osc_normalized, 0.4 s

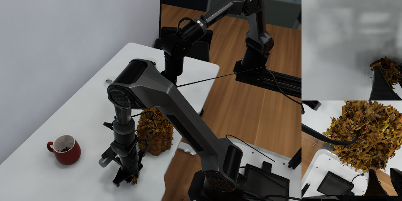R 237 75 195, -2 5 -100, 52 -85 -5, 28. L 262 302 13, -10 0 -99, -19 -98 2, 26. Camera 39 618 780, 31 -64 -71, -90 -43 0

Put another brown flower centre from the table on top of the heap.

[0.015, -0.286, 0.027, 0.094, -0.082, -0.066, 0.46, -0.009, 0.002, 0.039, 0.004, -0.016, 0.005, 0.93]
